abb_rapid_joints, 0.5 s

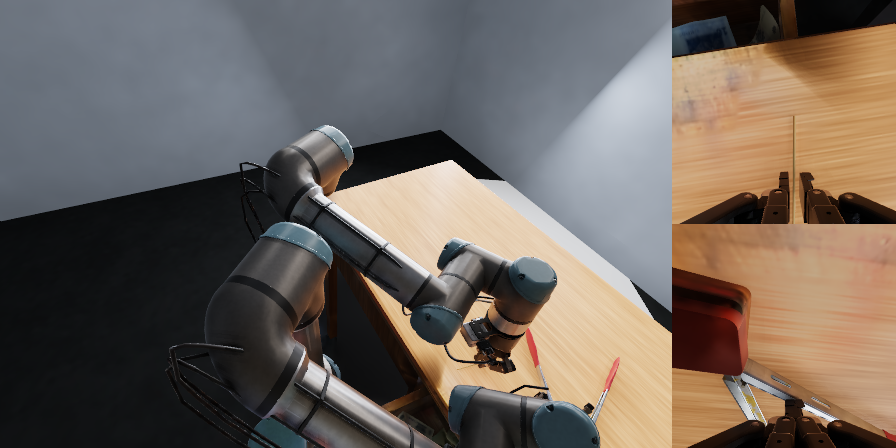R joints 54 -92 120 -140 -62 -48, 567 -317 33, 55 18 -82, -31 95 0, 0. L joints 39 -73 87 -103 -90 -52, 484 -154 18, 0 0 -100, -4 100 0, 12. Camera 68 -449 804, 16 71 -68, 97 -22 0
T_ROB_R: MoveAbsJ [54.4,-92.3,119.8,-140.3,-62.3,-47.8], vmax, fine, tool0;
T_ROB_R: g_MoveTo 0.0;
T_ROB_L: MoveAbsJ [39.4,-73.5,87.1,-103.5,-90.2,-52.4], vmax, fine, tool0;
T_ROB_L: g_MoveTo 12.0;

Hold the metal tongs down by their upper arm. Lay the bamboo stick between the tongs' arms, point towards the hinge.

T_ROB_L: MoveAbsJ [39.4,-73.3,87.9,-104.5,-90.2,-52.5], vmax, fine, tool0;
T_ROB_L: g_MoveTo 11.9;
